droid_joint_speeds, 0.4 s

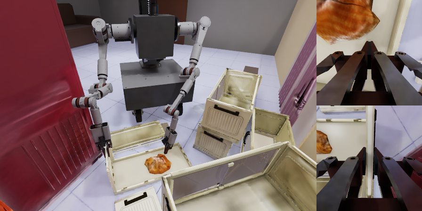R joints 139 -84 -76 -59 -4 100 -19, 625 -413 215, 13 2 -99, 8 -100 -1, 11. L joints -125 -115 149 -23 -26 52 28, 541 -48 24, 6 -21 -98, -97 -24 -1, 0. Camera 1217 -275 906, -80 20 -56, 25 97 0

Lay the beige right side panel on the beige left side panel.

[0.01, 0.00, 0.00, -0.02, 0.00, 0.03, 0.00, 1.00, -0.04, -0.03, 0.03, 0.09, -0.06, -0.02, 0.01, 1.00]
